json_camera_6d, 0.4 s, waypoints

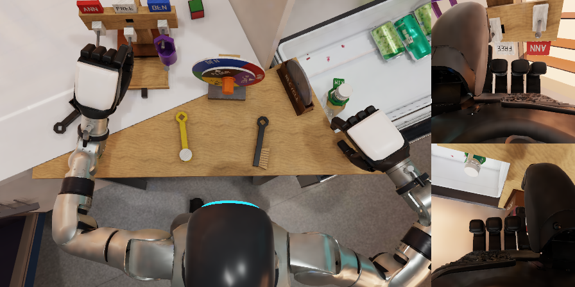R 283 -17 817, -57 -1 82, -48 -80 -35, 33, tips -64 76 186, -70 127 191, -56 85 122, -74 95 116, -93 101 109. L -181 -199 752, 49 -80 34, -15 31 94, 4, tips -24 -83 190, -25 -110 194, -29 -83 134, -49 -87 131, -70 -93 128. Camera 878, 0 -18 -98
{"right": {"position": [0.283, -0.017, 0.817], "rotation": [-0.664, 0.595, -0.452, -0.484, -0.803, -0.347], "gripper": 0.033, "thumb": [-0.064, 0.076, 0.186], "index": [-0.070, 0.127, 0.191], "middle": [-0.056, 0.085, 0.122], "ring": [-0.074, 0.095, 0.116], "little": [-0.093, 0.101, 0.109]}, "left": {"position": [-0.181, -0.199, 0.752], "rotation": [0.859, 0.512, -0.028, -0.151, 0.305, 0.940], "gripper": 0.004, "thumb": [-0.024, -0.083, 0.190], "index": [-0.025, -0.110, 0.194], "middle": [-0.029, -0.083, 0.134], "ring": [-0.049, -0.087, 0.131], "little": [-0.070, -0.093, 0.128]}}

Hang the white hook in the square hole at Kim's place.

{"right": {"position": [0.283, -0.017, 0.817], "rotation": [-0.665, 0.595, -0.452, -0.484, -0.804, -0.346], "gripper": 0.036, "thumb": [-0.064, 0.077, 0.186], "index": [-0.070, 0.126, 0.191], "middle": [-0.056, 0.085, 0.122], "ring": [-0.074, 0.095, 0.116], "little": [-0.093, 0.101, 0.109]}, "left": {"position": [-0.182, -0.209, 0.750], "rotation": [0.858, 0.513, -0.026, -0.160, 0.314, 0.936], "gripper": 0.000, "thumb": [-0.024, -0.083, 0.190], "index": [-0.025, -0.110, 0.194], "middle": [-0.029, -0.083, 0.134], "ring": [-0.049, -0.087, 0.131], "little": [-0.070, -0.093, 0.128]}}
